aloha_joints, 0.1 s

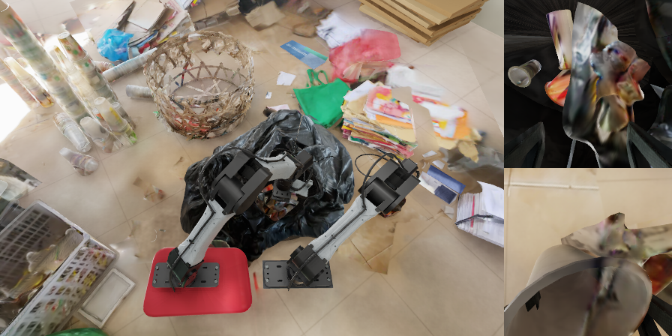R joints -51 156 104 -11 -4 5, 367 -602 102, 34 -30 -89, -80 -59 -11, 77. L joints -47 138 94 -44 -7 53, 317 -146 175, 13 5 -99, -98 18 -12, 69. Camera -110 -32 1089, 51 0 -86, -1 -100 0
[-0.825, 2.409, 1.648, -0.762, -0.127, 0.925, 0.70, -0.886, 2.723, 1.816, -0.199, -0.070, 0.094, 0.79]

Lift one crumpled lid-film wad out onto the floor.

[-0.825, 2.444, 1.666, -0.737, -0.131, 0.930, 0.69, -0.893, 2.743, 1.833, -0.171, -0.074, 0.099, 0.73]
